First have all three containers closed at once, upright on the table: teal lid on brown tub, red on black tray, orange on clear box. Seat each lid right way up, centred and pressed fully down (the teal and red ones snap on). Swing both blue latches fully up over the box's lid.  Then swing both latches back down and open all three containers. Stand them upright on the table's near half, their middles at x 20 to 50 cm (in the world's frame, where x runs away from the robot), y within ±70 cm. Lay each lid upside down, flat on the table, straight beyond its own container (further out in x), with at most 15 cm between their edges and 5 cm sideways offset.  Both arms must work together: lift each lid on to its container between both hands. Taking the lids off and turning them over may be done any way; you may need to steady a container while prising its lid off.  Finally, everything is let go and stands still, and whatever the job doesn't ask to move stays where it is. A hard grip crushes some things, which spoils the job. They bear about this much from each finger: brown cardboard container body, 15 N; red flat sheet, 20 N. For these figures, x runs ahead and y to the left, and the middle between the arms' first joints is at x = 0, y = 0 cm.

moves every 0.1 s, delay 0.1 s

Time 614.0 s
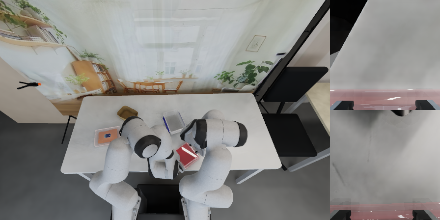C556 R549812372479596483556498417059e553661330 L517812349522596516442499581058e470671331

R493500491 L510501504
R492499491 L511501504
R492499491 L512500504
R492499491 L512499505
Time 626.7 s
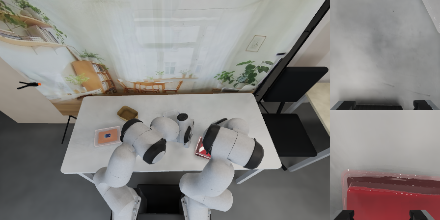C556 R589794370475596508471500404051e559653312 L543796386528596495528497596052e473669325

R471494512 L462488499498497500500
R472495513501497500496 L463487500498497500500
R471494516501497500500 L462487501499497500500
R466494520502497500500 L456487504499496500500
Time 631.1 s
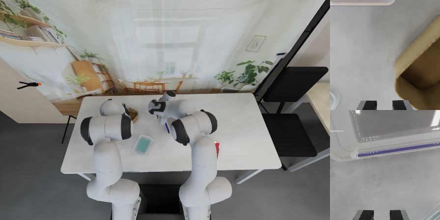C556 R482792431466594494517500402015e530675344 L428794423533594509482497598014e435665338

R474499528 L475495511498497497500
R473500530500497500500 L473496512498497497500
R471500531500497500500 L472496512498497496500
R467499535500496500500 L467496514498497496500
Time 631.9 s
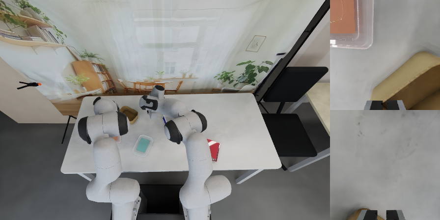C556 R461793442465593490526499403008e522689352 L408794431534593512473498596002e429670343

R475499531 L475495512498497497506
R478500529501498500495 L478496510498498497496
R483501527501498500495 L482496509498498497500
R485500526 L485497508498498497500
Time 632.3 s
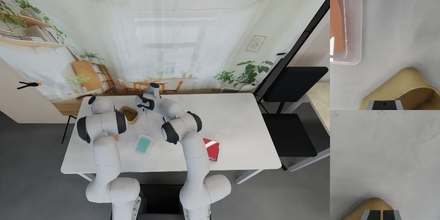C556 R452793447465593488530499405001e518697355 L400794434534593513470498595000e426673346

R488499525 L487496507498499497500
R490498522 L490496506498499497500
R492498520501500499500 L492495505498499498508
R494497519 L493494505
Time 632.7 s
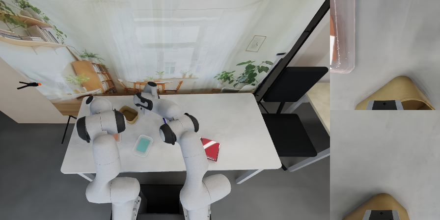C556 R447794451464593487531499405000e515704357 L396795436535593514468498595000e424675348

R495496519502499499500 L493494504498499498500e494502501
R495496518 L493494504498499497500e493502500
R496496517 L494494503498499497500
R499496515 L497493502498500497500
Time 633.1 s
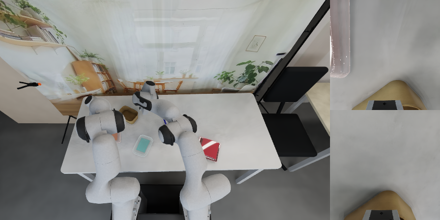C556 R444795452465593487533499406000e514709358 L393796437534593515467497594000e423676348

R502496514 L500493502498500498500
R504495512 L502493501498500498500
R505494512 L503493501498501498500
R505493511 L503493501498501498500
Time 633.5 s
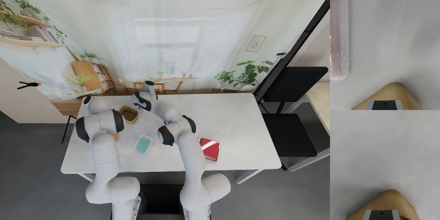C556 R443795453465593487533499406000e513711358 L392796437535593515466497594000e422677349

R505493510 L502493500498500498500
R504494510 L502492500498500498500
R505494510 L502492500498500498500
R505494510 L502492500498500498500
R505494510 L502492500498500498500
R505494510 L502492500498500498500
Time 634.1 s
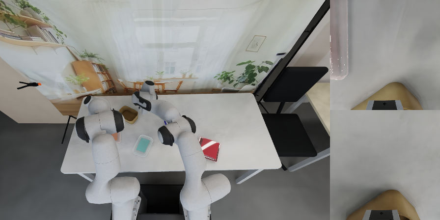C556 R443795454465593487533499406000e513712358 L392796437535593515467497594000e422677349

R505494510 L502493500
R504495508 L501494499
R502497506 L501496498
R501499503 L500497498
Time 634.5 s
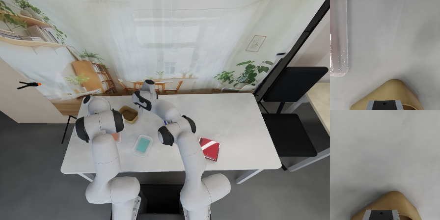C556 R444794456465593488533500405000e513712358 L393795438537592514467498594000e422677349

L500497498
L500497498
L500497498
L501497498
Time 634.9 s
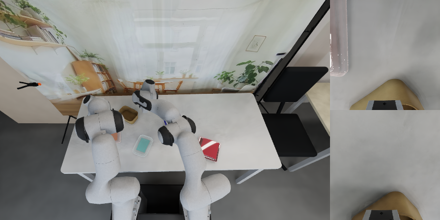C556 R444794456465593488532500405000e513713358 L393795438537592514467498594000e422677349

L500497498
L500497498
L500497498
L500497498
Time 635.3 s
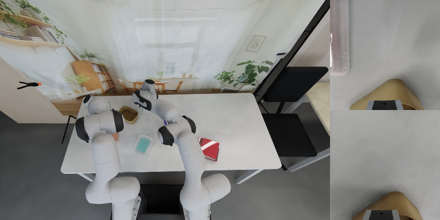C556 R444794456466593488532500405000e513713358 L393795438537592514466499594000e422677349

L500497498
L500497498
L500498498
L500498498
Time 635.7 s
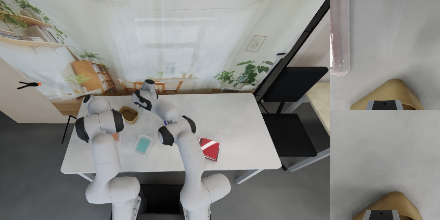C556 R444794456466593488532500405000e513713358 L393794438536592513466500594000e422676349

L500499498
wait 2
R499515500 L501515499
R499530500 L502530499
R498533500 L503534500
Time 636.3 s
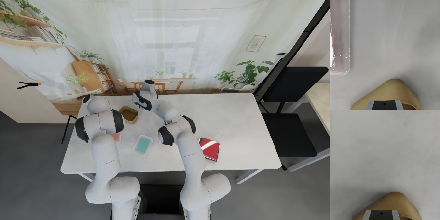C556 R444795456466593488532500405000e513714359 L393795438537592513466500594000e422677349

R496537501 L503543502
R493538503 L503546507
R490528504503499502500 L504538510503500501500
R488519503503499502500 L504529512504501501500
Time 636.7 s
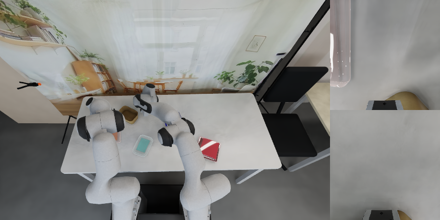C556 R445806454467593486532497405000e512720359 L394804435537592510466504594000e422680352

R485509502503499502500 L507519514504501501500
R482502501503499502500 L509512515505501501500
R481497500503500501500 L511507515505500501500
R481496499 L512506514505500501500
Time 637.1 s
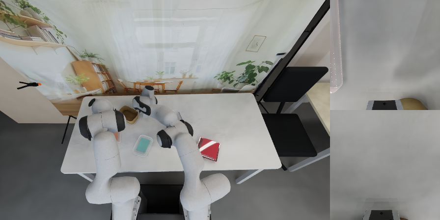C556 R442810454466593486533498405000e511725359 L397808437537592509467504594000e422683354

R482496498 L513505514504499501500
R484496498 L514504513504499501500
R496497492502507501500 L515504513504506501500
R507498487501515501500 L516504513503513501500
